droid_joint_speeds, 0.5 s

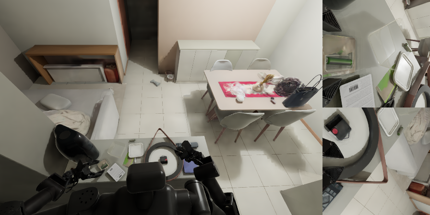R joints 14 -37 -17 -159 -12 79 46, 361 -209 133, 55 46 -69, 70 -71 9, 14. L joints -74 107 -119 -110 50 -15 -27, 303 369 16, 49 -58 -65, -76 -64 0, 85. Camera -75 -50 1149, 65 -4 -76, -4 -100 2

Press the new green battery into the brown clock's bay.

[0.01, -0.01, -0.01, 0.00, -0.02, -0.01, -0.01, 0.87, 0.00, -0.01, 0.00, 0.01, 0.00, -0.01, -0.01, 0.42]
